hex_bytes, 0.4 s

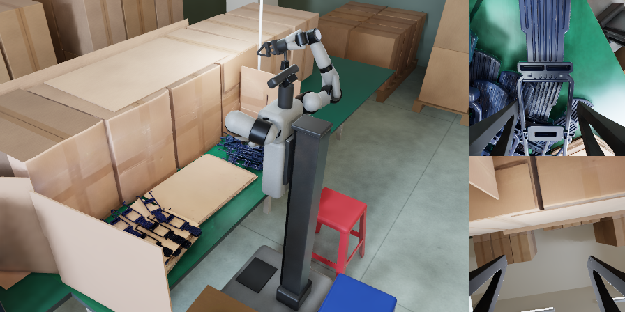R 141 689 1872, -75 46 48, -61 -18 -78, 89. L 223 1236 1787, -12 98 -13, 20 -11 -97, 65. Camera 1277, 0 56 83, 100 0 0

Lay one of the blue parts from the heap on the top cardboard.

8008008008008008000237FE8077EC7F37F87FD8E3
